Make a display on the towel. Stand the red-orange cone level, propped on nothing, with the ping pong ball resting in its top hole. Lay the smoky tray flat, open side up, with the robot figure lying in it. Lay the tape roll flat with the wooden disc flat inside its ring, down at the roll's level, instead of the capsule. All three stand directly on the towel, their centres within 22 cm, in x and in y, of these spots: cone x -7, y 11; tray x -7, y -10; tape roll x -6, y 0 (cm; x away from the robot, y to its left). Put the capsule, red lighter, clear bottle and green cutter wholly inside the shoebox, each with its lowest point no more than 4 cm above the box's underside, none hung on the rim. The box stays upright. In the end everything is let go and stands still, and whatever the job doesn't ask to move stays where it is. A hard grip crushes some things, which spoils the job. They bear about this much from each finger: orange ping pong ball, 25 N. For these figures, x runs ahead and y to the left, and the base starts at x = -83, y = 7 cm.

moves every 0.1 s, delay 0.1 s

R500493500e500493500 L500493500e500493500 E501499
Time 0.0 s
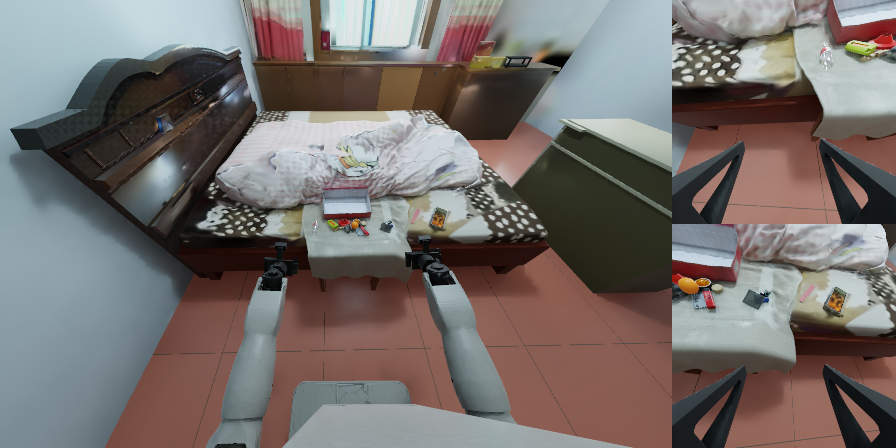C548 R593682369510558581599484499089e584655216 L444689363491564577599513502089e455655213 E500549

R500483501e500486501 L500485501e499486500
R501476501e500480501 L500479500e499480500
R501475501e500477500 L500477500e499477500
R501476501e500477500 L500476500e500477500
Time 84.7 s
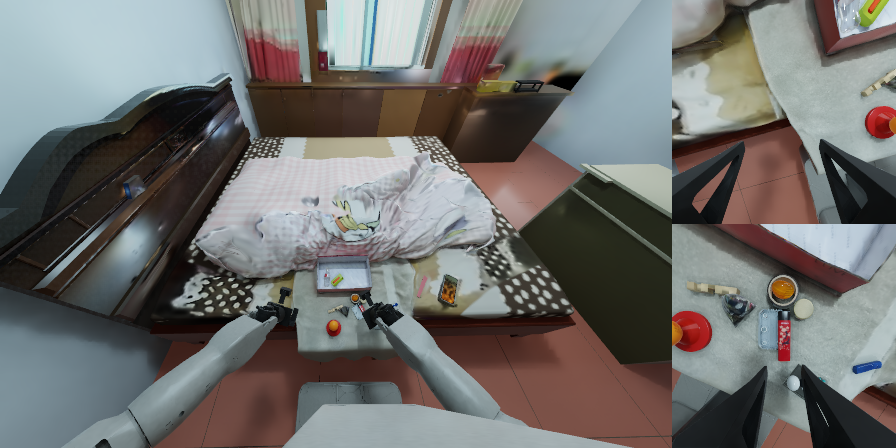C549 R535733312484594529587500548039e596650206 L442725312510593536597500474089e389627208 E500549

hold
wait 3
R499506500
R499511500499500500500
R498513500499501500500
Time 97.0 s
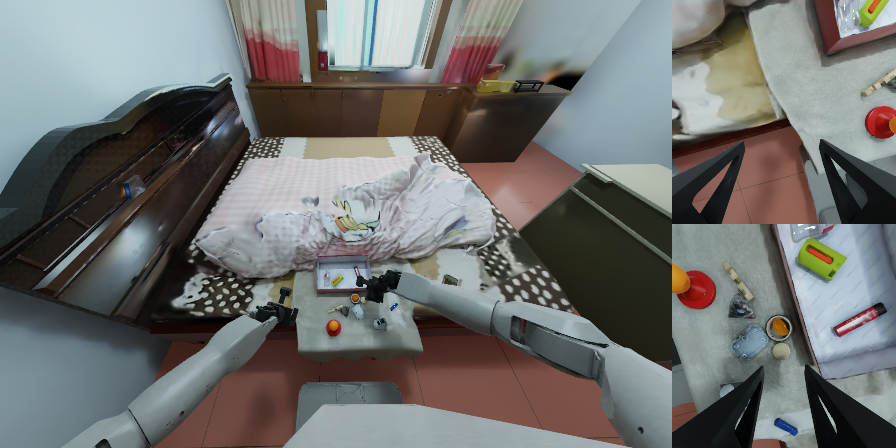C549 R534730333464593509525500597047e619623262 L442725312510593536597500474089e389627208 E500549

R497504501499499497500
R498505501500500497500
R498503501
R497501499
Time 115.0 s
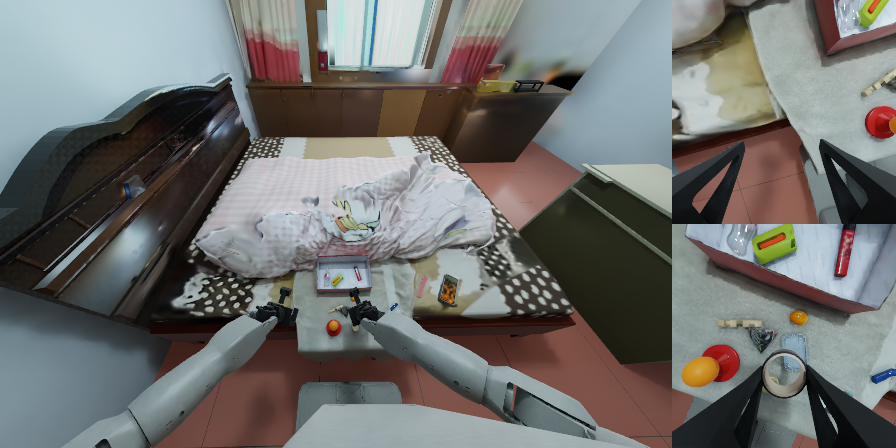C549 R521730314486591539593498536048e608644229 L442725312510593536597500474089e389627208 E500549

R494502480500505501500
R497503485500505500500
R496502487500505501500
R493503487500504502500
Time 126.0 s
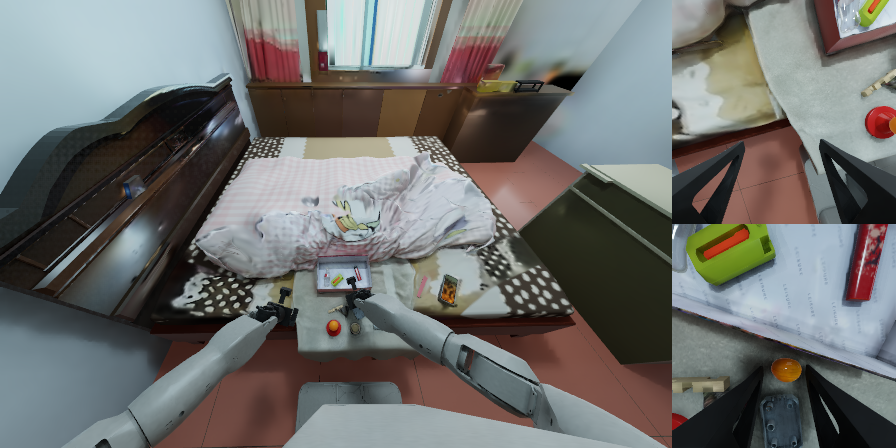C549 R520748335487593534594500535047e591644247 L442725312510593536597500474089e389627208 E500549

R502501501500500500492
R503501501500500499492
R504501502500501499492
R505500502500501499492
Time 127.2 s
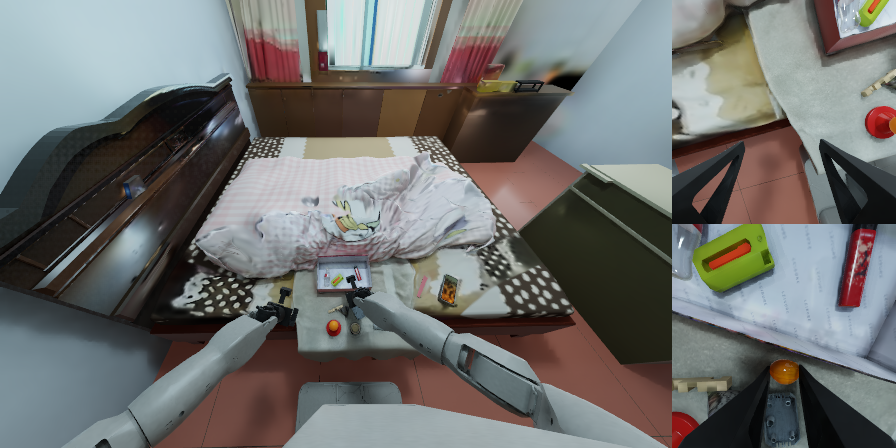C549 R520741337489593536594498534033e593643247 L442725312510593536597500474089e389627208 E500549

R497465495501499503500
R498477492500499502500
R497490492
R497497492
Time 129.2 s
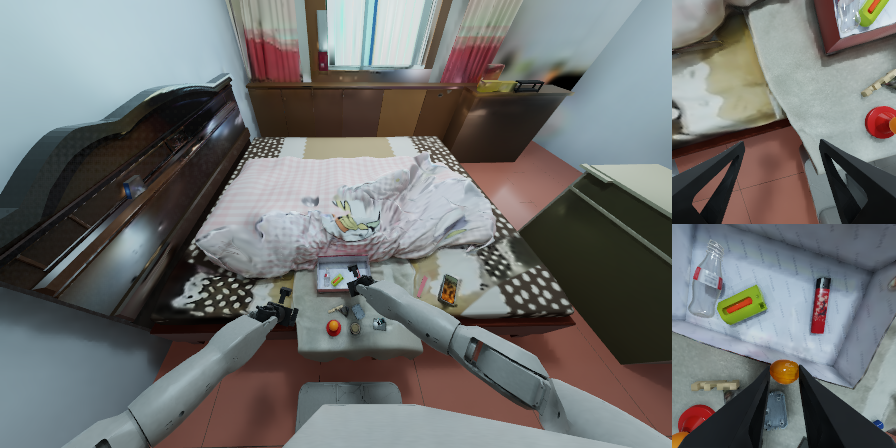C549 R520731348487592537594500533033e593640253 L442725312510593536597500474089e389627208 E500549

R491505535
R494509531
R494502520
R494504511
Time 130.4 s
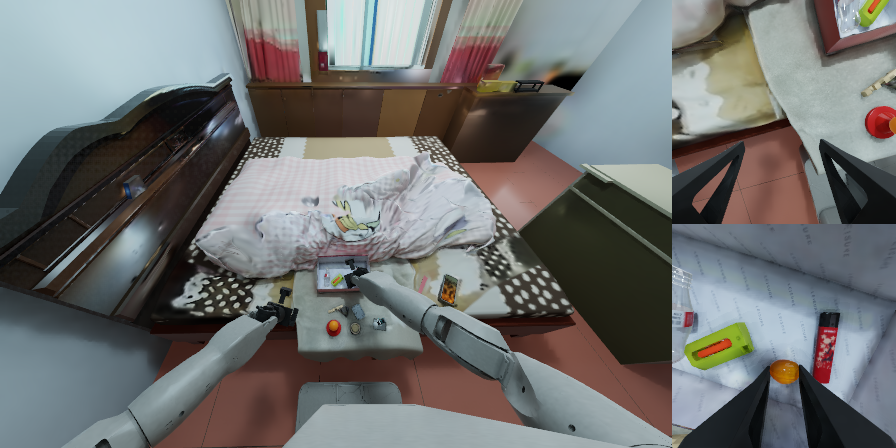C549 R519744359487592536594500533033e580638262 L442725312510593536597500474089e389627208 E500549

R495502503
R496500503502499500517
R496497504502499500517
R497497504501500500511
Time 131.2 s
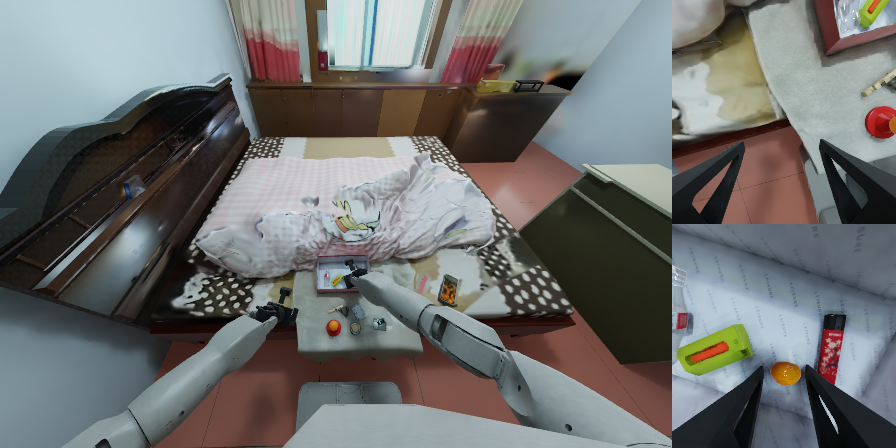C549 R518745359486592537594500534048e578638263 L442725312510593536597500474089e389627208 E500549

R500498502
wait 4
R500490500
R500480500
R501466492
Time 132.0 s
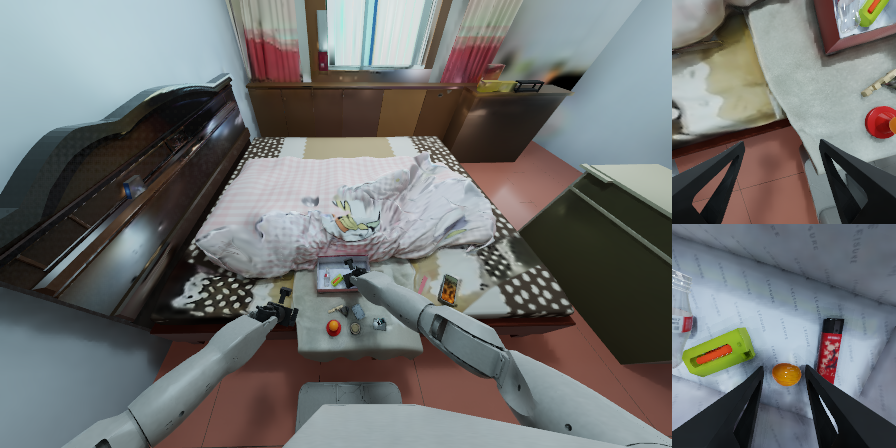C549 R515741360486591538594500535048e580638262 L442725312510593536597500474089e389627208 E500549

R510461485500502500500
R518475472500503500500
R520494460500504500500
R518504455499504500500
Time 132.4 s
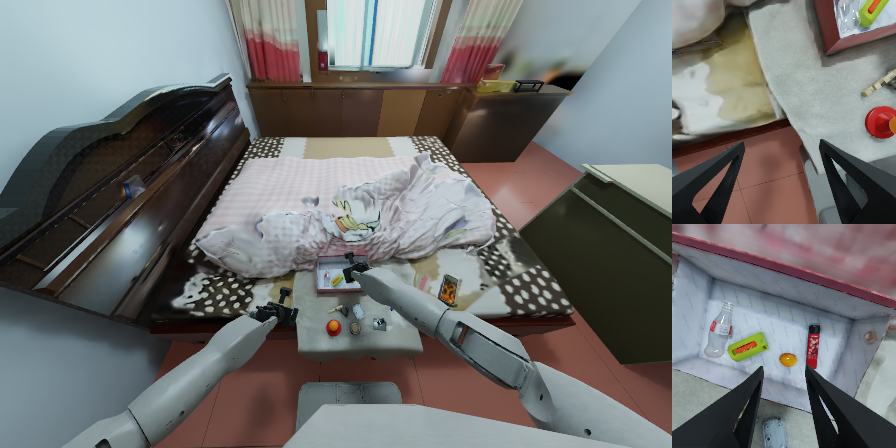C549 R518726355487590542595499531048e591640255 L442725312510593536597500474089e389627208 E500549

R516504455499504500500
R515498459500504500500
R514495464500505501500
R515497463500505501500
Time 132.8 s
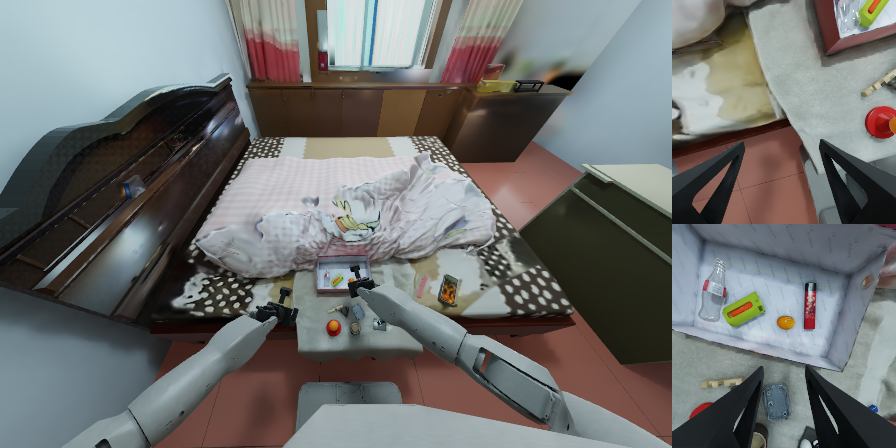C549 R523726340489590542597499525048e600643242 L442725312510593536597500474089e389627208 E500549

R516497462501505500500
R515499460500504500500
R514500458499504500500
R515498459500504500500
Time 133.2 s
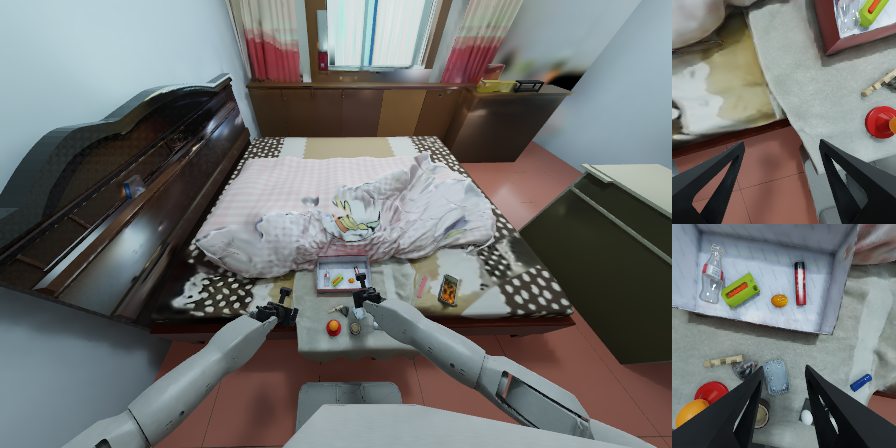C549 R528724327492589545598499519048e607644231 L442725312510593536597500474089e389627208 E500549

R515496463501504501500e513501460
R514498466500504500500e509502461
R512501467499503500500
R507501470499502500500
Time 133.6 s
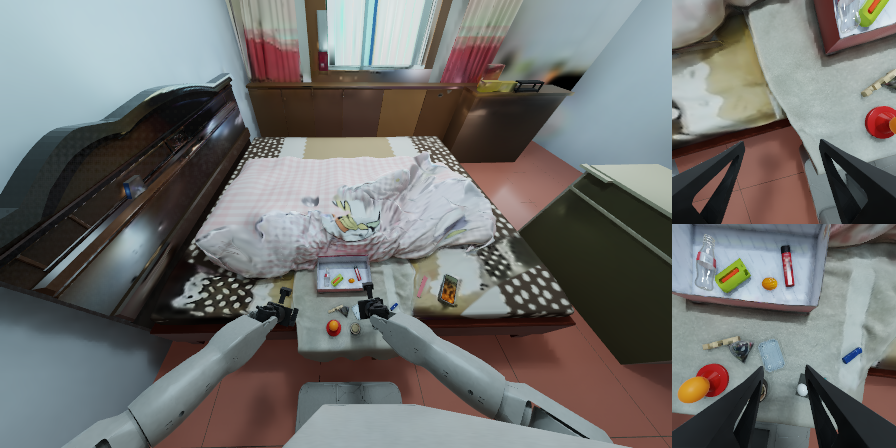C549 R532722316494588547599500513048e611644219 L442725312510593536597500474089e389627208 E500549

R508500479
R508499485500502500500e500501478
R507498491e496502479
R504500489
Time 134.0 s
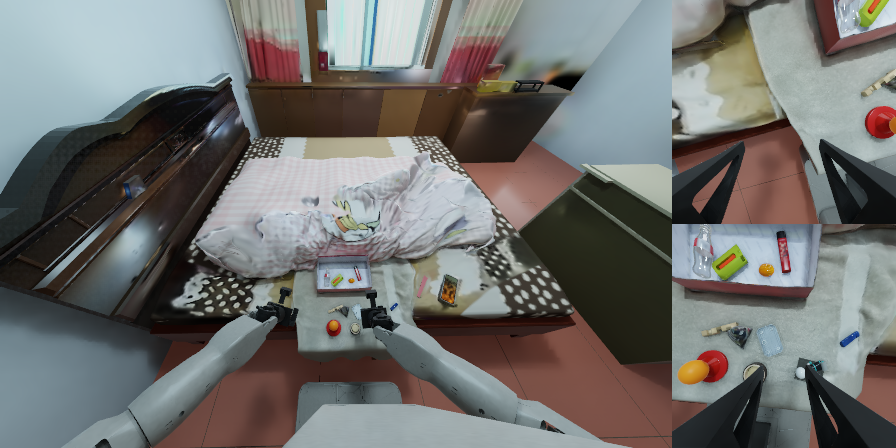C549 R537721312497587549600499509048e613644213 L442725312510593536597500474089e389627208 E500549

R496503483498499501500
R497500486499500501500
R501499489e495502482
R502499490500501500500e493502480
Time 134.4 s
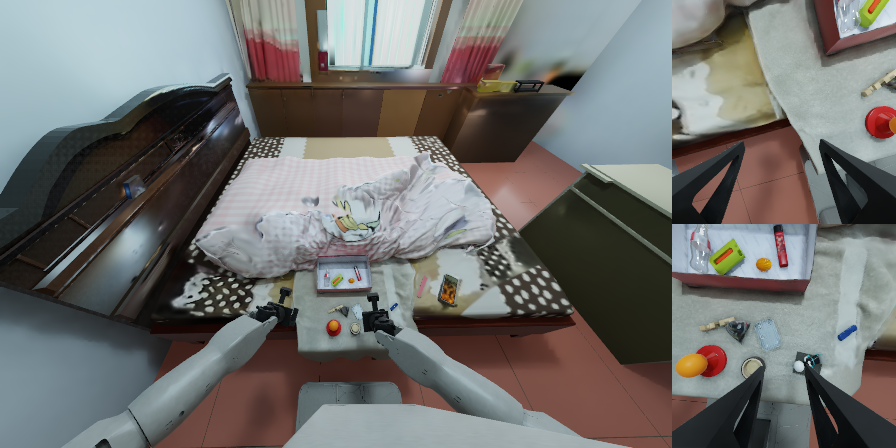C549 R536721308496588548600499510048e612644208 L442725312510593536597500474089e389627208 E500549

R500501489
R495502488
R498500495
R500500498
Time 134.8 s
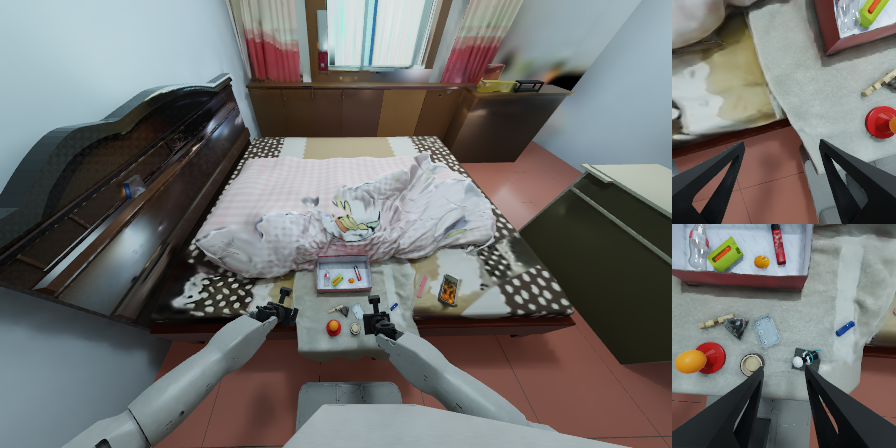C549 R536721306496588548600499509048e611645204 L442725312510593536597500474089e389627208 E500549

hold
hold
hold
hold
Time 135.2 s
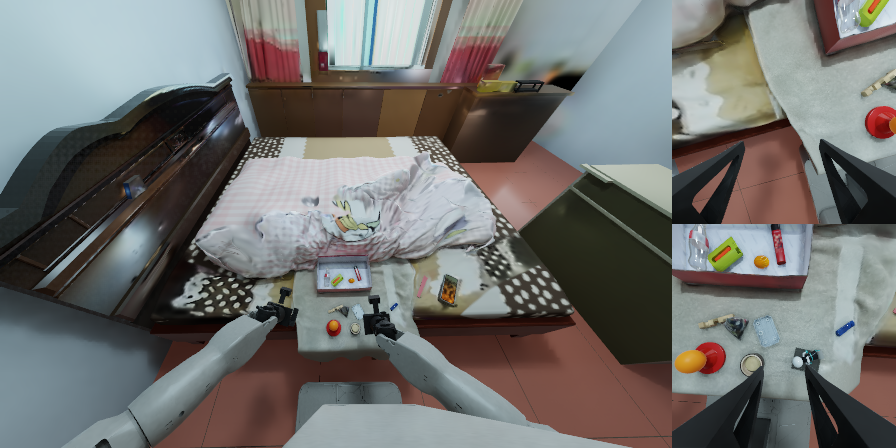C549 R536721306496588548600499509048e611645204 L442725312510593536597500474089e389627208 E500549

hold
hold
hold
hold
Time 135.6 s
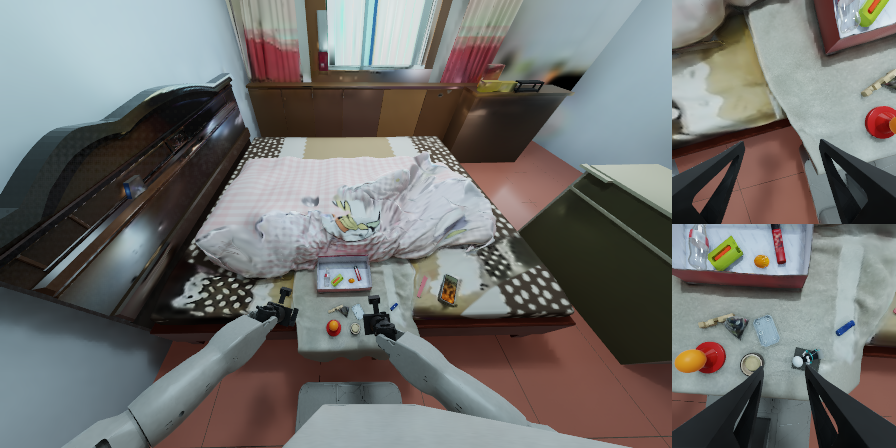C549 R536722306496588548600499509048e611645204 L442725312510593536597500474089e389627208 E500549

hold
hold
hold
hold
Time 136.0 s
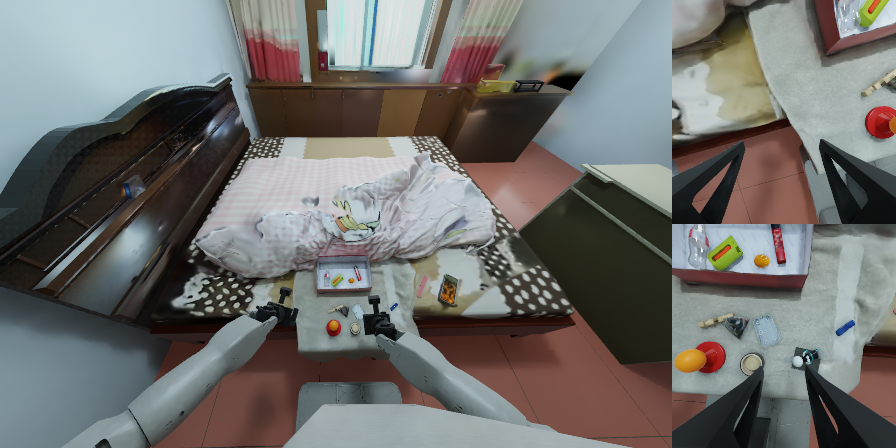C549 R536722306496588548600499509048e611645204 L442725312510593536597500474089e389627208 E500549

done
